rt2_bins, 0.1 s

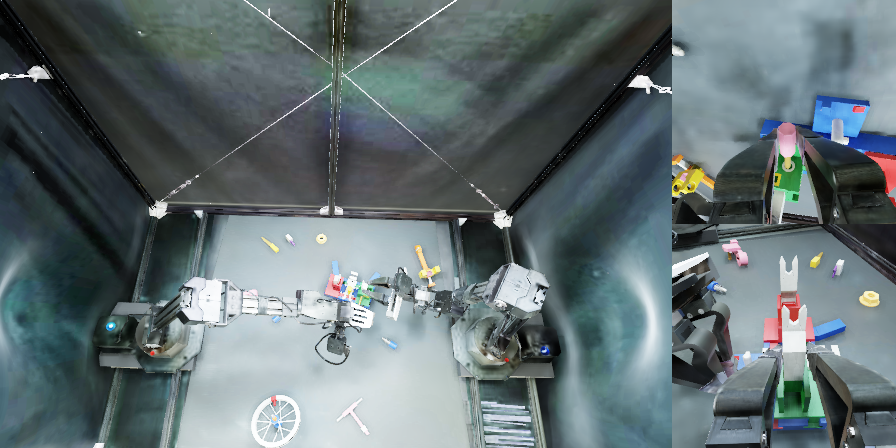R 143 -110 96, 26 93 -27, 96 -27 0, 16. L 81 -84 48, 18 -31 -93, 27 93 -26, 12. Camera -202 5 1269, 43 -2 -90, 2 -100 3

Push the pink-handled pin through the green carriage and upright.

0 128 128 128 128 128 128 255 131 127 128 128 128 128 255
